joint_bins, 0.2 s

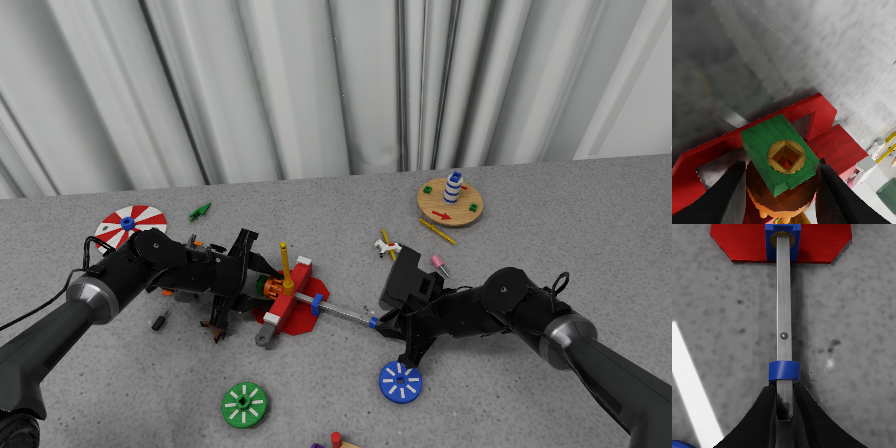R joints 8 91 -56 50 44 -90, 346 -141 29, 30 56 -77, 88 -47 1, 8. L joints -19 115 -91 -47 48 -49, 431 30 31, 20 -66 -72, 74 -38 56, 34. Camera 2 -30 654, 66 -7 -75, -10 -99 0

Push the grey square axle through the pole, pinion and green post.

131 130 126 128 126 130 0 128 128 128 129 128 127 78
